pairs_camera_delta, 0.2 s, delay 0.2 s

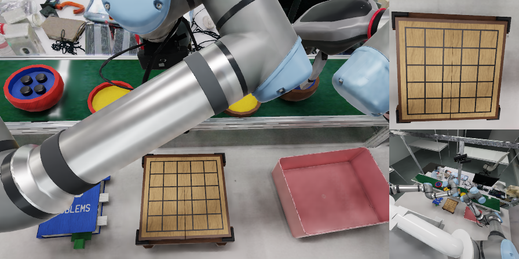R 243 -148 615, -28 60 75, -47 -76 44, 88, tips -30 79 209, -26 183 209, -24 122 123, -45 121 109, -64 116 91. L -6 -141 632, 59 51 63, -25 -63 73, 60, tips 38 92 202, 34 166 202, 26 121 120, 47 120 105, 66 113 87. Camera 623, 5 -53 -85

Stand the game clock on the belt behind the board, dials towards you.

R: position x=+0 y=+0 z=+0 rotation rx=+0.1 ry=+0.0 rz=+0.1 grip=+7 thumb thumb_x=+0 thumb_y=+0 thumb_z=+0 index index_x=+0 index_y=+0 index_z=+0 middle middle_x=+0 middle_y=+0 middle_z=+0 | L: position x=-22 y=-49 z=+80 rotation rx=+13.1 ry=-9.9 rz=+22.8 grip=-49 thumb thumb_x=+0 thumb_y=+0 thumb_z=+0 index index_x=+0 index_y=+1 index_z=+0 ring ring_x=+0 ring_y=+0 ring_z=+0
